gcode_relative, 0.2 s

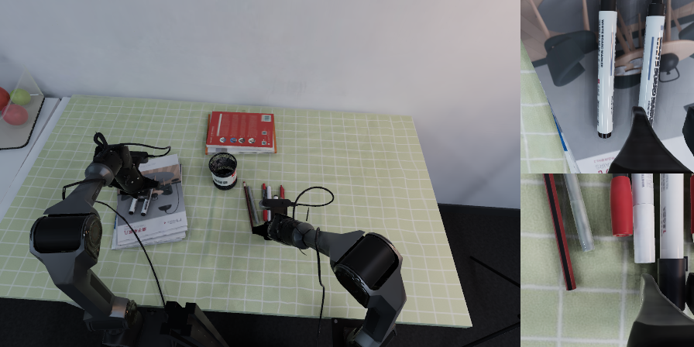R 285 -74 18, 36 3 -93, 7 -100 -1, 25. L 338 337 87, 8 -1 -100, 2 -100 1, 29. Camera -98 -43 910, 55 3 -83, 8 -100 2

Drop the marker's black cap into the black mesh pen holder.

T1 G91 G1 X0.0 Y-0.2 Z-0.4 A0.1 B-0.1 C0.0 S19.3
T2 G91 G1 X0.0 Y0.0 Z0.0 A0.0 B0.0 C0.0 S30.1
